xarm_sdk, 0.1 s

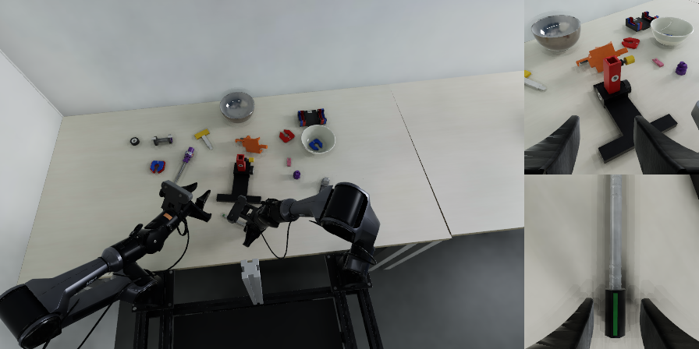R 172 -14 23, 17 28 -95, 85 -52 0, 33. L 238 129 193, 74 -50 -45, -58 -82 -6, 41. Camera -156 -33 998, 47 -3 -88, -9 -100 -1
right.set_servo_cartesian([171.6, -13.6, 22.5, -179.9, -18.8, 58.5])
right.set_gripper_position(283)
left.set_servo_cartesian([238.4, 128.9, 192.8, -173.0, -63.2, -41.5])
left.set_gripper_position(349)

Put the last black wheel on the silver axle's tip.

right.set_servo_cartesian([169.0, -14.3, 15.2, -180.1, -18.2, 59.6])
right.set_gripper_position(287)
left.set_servo_cartesian([238.3, 129.0, 192.5, -173.0, -63.2, -41.5])
left.set_gripper_position(353)
